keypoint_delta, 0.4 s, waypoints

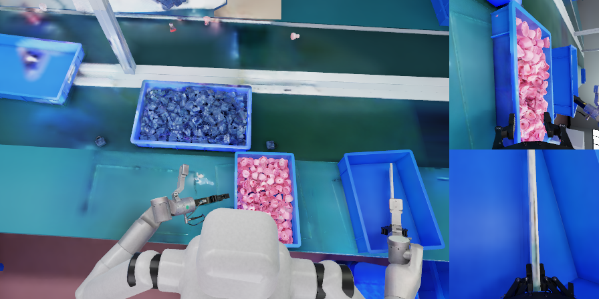R 699 1206 196, 45 78 43, 89 -42 -17, 9. L 12 1149 299, 82 48 31, 51 -86 -2, 44. Camera 1276, 2 91 40, 100 -2 0

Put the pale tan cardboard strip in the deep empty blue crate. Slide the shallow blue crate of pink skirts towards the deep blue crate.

R501500500464517505535484491 L500500500502496500498504501
